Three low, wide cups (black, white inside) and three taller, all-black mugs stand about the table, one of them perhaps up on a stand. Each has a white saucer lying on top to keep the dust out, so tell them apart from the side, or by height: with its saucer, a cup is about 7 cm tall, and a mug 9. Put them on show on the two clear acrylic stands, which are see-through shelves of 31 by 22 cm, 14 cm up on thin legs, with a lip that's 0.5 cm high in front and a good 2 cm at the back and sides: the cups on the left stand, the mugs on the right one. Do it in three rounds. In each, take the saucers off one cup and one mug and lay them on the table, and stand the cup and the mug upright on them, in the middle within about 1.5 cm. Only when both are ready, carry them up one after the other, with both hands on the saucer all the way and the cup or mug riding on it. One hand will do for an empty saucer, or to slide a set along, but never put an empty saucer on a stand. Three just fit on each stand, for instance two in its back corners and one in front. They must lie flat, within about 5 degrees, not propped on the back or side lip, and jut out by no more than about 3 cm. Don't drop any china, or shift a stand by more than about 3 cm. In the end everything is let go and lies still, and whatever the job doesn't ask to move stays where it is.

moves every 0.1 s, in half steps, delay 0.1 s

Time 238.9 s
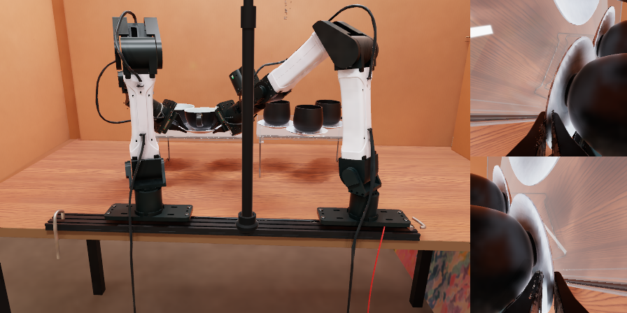C518 R483569534436555553546583468007 L463568533567558546546419536007

R500532494500490496494 L504508500512506501494
R500530494500490496494 L504506498512506501494
R499524492492490497494 L504500498504506502494
R499524492482488495494 L506500496494506502494
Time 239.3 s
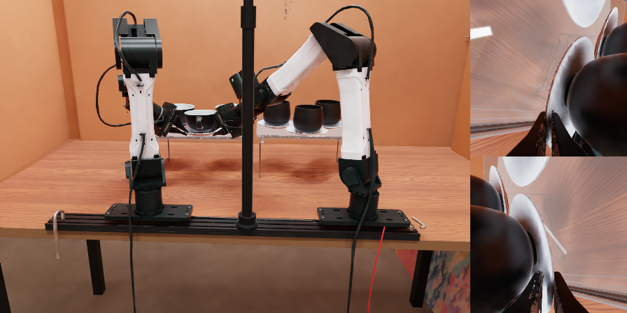C518 R483571534436555554545584469007 L463570533567558547546418535007

R497522492482488497494 L504500498496506502494
R495520492486488499494 L504500500500506504494
R495522492490488499507 L502502498502506506507
R495522492490490499500 L504502498504506506500
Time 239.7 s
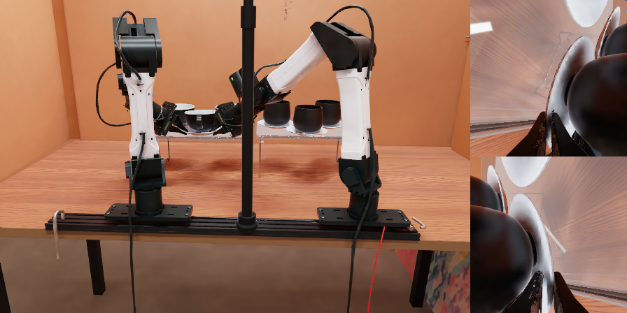C518 R483571534436556552546583467007 L463570533568558545545419538007

R495522492490490499500 L502502498504504506500
R495522492490490499500 L502502498504504506500
R495522492492490499500 L502502498502504504500
R496518498494492498500 L500500502
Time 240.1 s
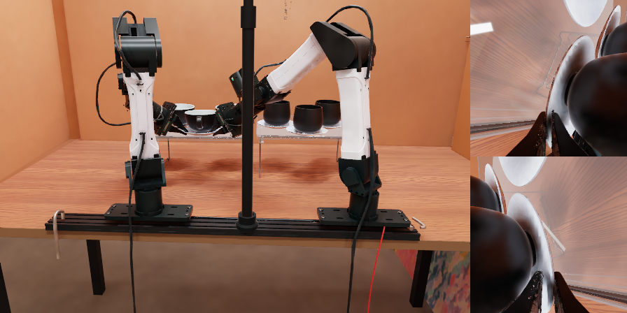C518 R483571534435557550546582466008 L462570533568559544546419537007

R498514502496494498500 L501498508
R498512502496496498500 L501496508
R498512498 L500496506
R498510498 L502496506
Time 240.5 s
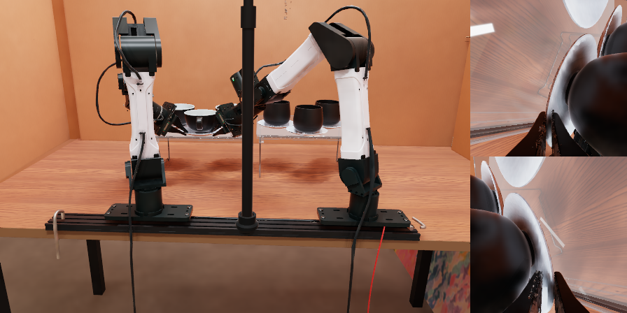C518 R482572535434558548546582466008 L462570534568559544547419536007

R498510496 L502496506
R498510496 L502494504
R498510498 L502494504
R500510496 L502494504
R500510496 L502496504
R500510496 L502496504
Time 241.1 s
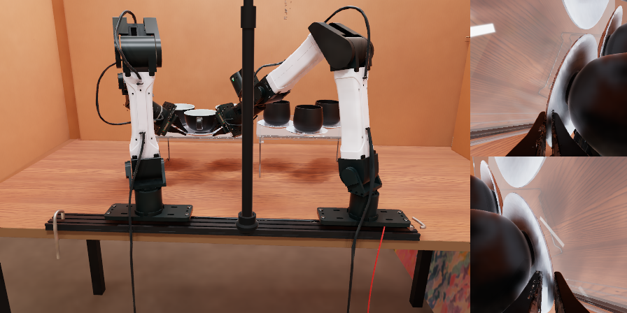C518 R482572535434558547546582466008 L462570534567560544548420536007

R500508496 L502496504
R500508496 L502496502
R500508496 L502494502
R500508496 L502496502
R507504491498498498514 L500494500502500498514
R513500487498498498505 L498494500
R530482472498498498505 L496494496500498498496
R549466459 L495500490498498498490
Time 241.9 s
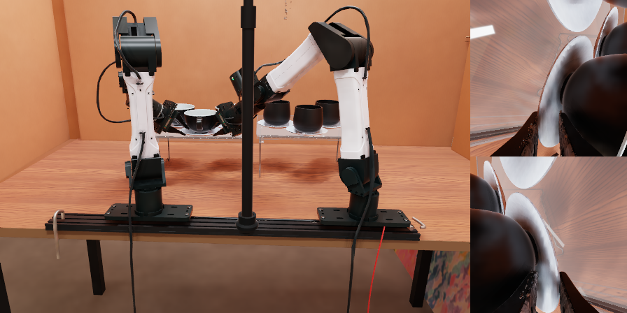C518 R482571535434558548547582467015 L462569535567560544548420535017

R543464459 L495500492
R539448457500498504506 L493496490
R537428459502500506506 L489492489
R539418461503500508500 L489490491
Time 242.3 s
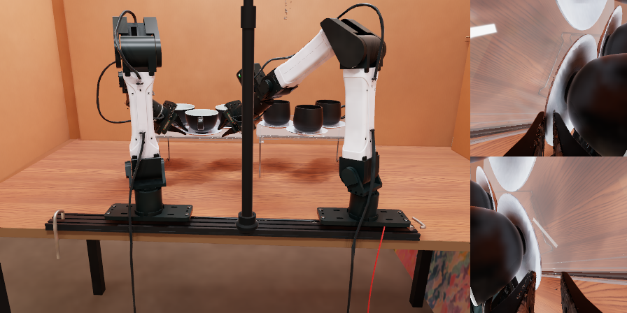C518 R490571530438564545552576462020 L462570534567561543549421537009

R544408475509504515516 L483484491504500498507
R551390482515508521516 L479480487504498498507
R563396478515508521520 L475476486506498498505
R567406477517508521513 L477474484506500496500
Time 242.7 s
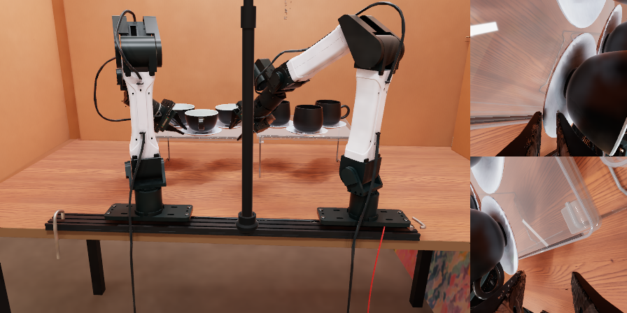C518 R501568524443569543554572457041 L461568533567561542549421537016

R569420477515506519517 L475464482508500497500
R569428477515506519512 L475458482508500497500
R567430479515506519516 L473456482510500497500
R567432477517504519511 L471454482510500499500
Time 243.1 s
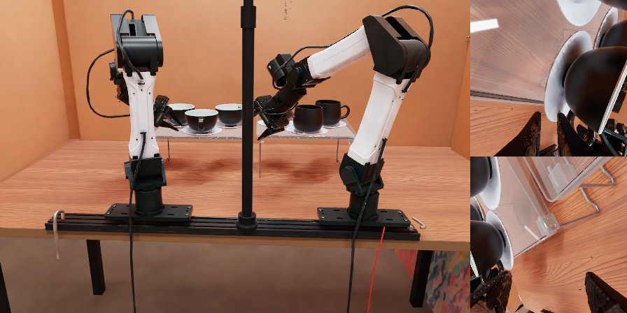C518 R515565521445569547551572454064 L457564530568561541548421539017

R567434477517504517515 L473456482512500499506
R565436478519502517511 L475458484512500499506
R563438480519502517515 L479466479510496499523
R563440480519500515510 L480472477510492499520
